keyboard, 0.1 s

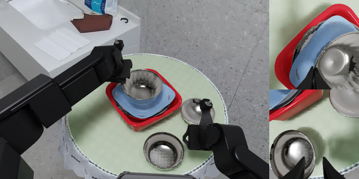R 175 669 414, -31 83 47, 95 29 12, 28. L -29 642 633, 29 91 29, 95 -24 -20, 1. Camera 769, 1 74 68, 100 -1 0

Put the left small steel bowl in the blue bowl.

R> s2 q1 L> f4 x1
